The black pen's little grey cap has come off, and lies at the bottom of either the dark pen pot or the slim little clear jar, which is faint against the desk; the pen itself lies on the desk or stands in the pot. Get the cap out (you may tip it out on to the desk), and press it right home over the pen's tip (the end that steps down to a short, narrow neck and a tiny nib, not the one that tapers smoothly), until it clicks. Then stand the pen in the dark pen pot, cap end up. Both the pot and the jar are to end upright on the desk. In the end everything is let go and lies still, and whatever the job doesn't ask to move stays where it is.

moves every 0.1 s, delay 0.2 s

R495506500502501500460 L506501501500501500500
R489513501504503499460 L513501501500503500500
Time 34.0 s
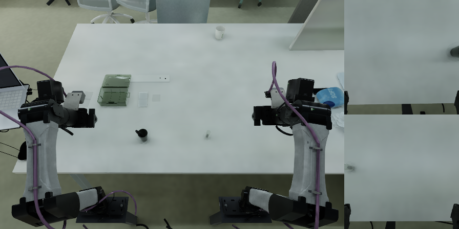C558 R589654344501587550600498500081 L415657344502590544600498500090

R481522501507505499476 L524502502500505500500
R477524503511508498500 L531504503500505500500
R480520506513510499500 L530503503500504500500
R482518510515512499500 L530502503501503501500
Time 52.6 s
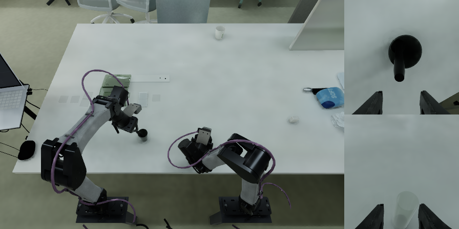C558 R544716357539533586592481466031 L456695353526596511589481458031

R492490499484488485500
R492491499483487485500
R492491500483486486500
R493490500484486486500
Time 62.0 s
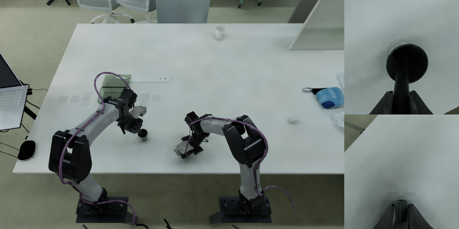C558 R514729331456582464438501579011 L458700355520598509590486458013

R499486504 L493463493
R498475507503501504490 L498464492505501495490
R496462508504503508490 L503467487507502491490
R493450513507505514490 L511470485511502485490
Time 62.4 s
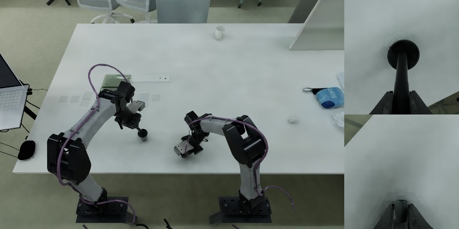C558 R515729332458584466438501578011 L458691355520597510590486458013

R491442515509506520490 L519473483515503480490
R490441516509508523490 L523478484516503477490
R488443516508508525490 L528478489518503475490
R485443516509508527490 L531475494519503474490
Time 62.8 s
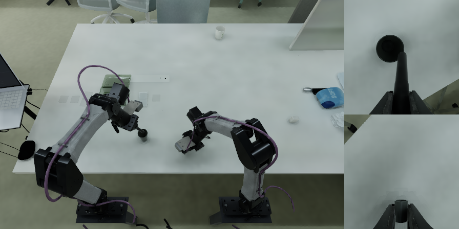C558 R515718337448582477442486580011 L460684348533593518587478455013

R484442517509507528490 L532474495520502473490
R484440517510507529490 L533471495521503473490
R483438518510507529490 L534470495522503473490
R484438518511506529490 L533468496522503473490
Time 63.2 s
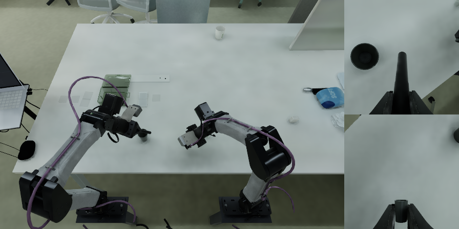C558 R513707342433573491453467581011 L466681343551581529581466452013

R485439517510505528490 L531469497521503474490
R487446513509503524490 L525471500518503478490
R489451510507502521490 L522471501517503481490
R490455508507501519490 L519472501516502483490
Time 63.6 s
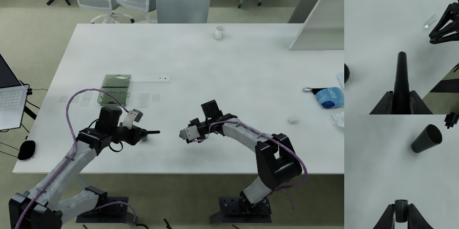C558 R510697347420560504467450580011 L473677339567564538572457446013

R492457506506501518490 L517475499515503485490
R494459505506500516490 L515476498513502486490
R495460504506500515490 L513477500512502488490
R495464502505499513490 L510479500511502490490
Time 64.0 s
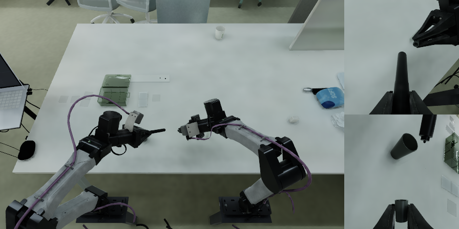C558 R509692350415552510475443578011 L477674338573553543567454442013

R496466501504498512490 L509480499511502491490
R496466500504498512490 L508482498511502491490
R497466500505498512490 L509482497511503490490
R497467500505498512490 L508483498510502491490
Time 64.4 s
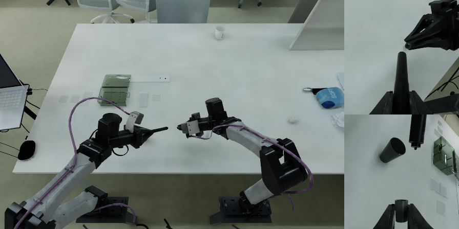C558 R508688352413547513479440577011 L480673338576547544564452440013

R498469499504498511490 L507482499509502492490
R498471498503497509490 L505483499509502494490
R499473496503497508490 L503484500508502495490
R499473496503497508490 L503486499508502496490
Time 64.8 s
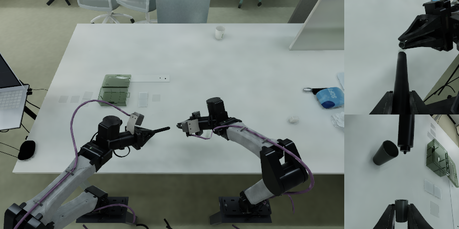C558 R508687353411543515483438576011 L481672337578542545562451439013

R499474496503497508490 L503488499507502496490
R499474496503497507490 L503489499506502496490
R499478496502497506490 L502491499505502497490
R498486496501497504490 L502494500503501498490
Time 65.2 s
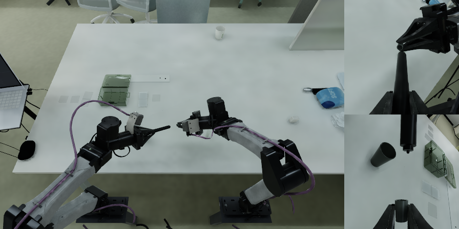C558 R508683353410540515484436575011 L481669337580538547560452436013

R498493498500498502490 L501497500
R499497501
R499498502
R500498502 L500502500
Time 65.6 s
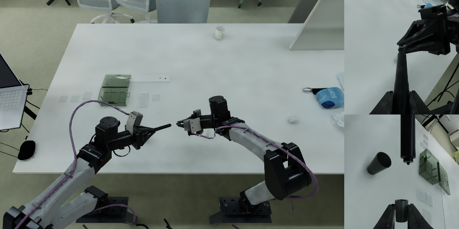C558 R507680351408537513484435574011 L482668337581535547559453434013

R500499502
hold
hold
hold
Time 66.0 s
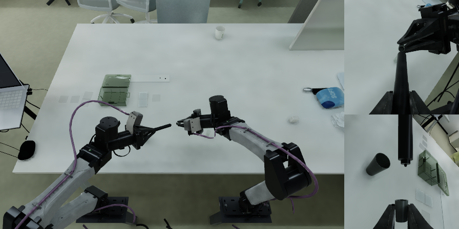C558 R507680352408537513485434574011 L482668337581535547559452434013

R500502501
R500502501
R500502501
R500503500
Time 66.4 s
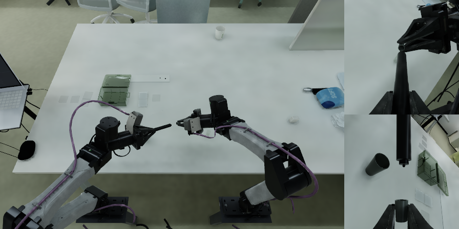C558 R507679352408537513485434574011 L482668337581535547559452434013

R500503500
R500503500
R500503500
R500503500
R500503501
R499502500
R498501499
R496499498
R495498497
R492497495
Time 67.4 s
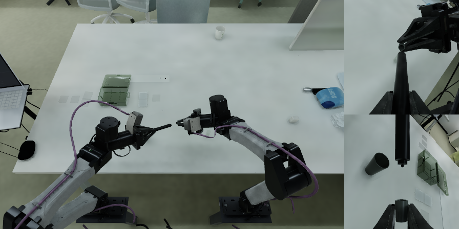C558 R507679352408537514485434574011 L482668337581536547559452435013

R491495494
R493495496
R494494496
R493492496
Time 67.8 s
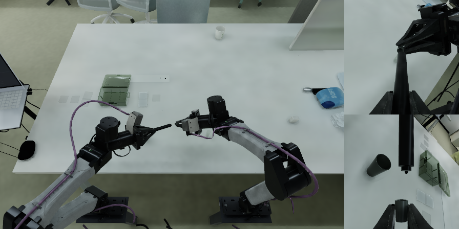C558 R505680351409538513484435574011 L482668337581536547559452435013

R492491495
R492490496
R495490498502500502490
R497489499502500503490
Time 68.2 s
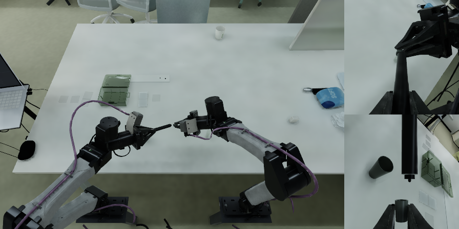C558 R503680350409539513483436575011 L482668337581536547559452435013

R498489500502501503490
R498489500502501503490
R498490499502500502490
R498491498
